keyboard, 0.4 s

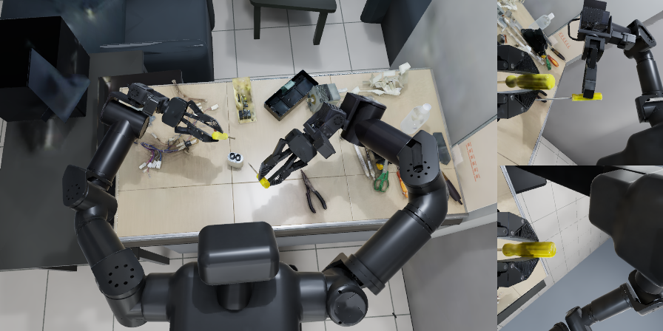R 35 1002 283, -71 43 -57, -70 -51 49, 22. L -102 1013 421, 87 26 -42, -49 44 -75, 22. Camera 1276, -1 95 31, 100 1 0

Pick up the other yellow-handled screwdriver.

R> a27 f2 w31 k6 e5 j8 x22 L> a1 f8 s7 k12 q6 l6 x22
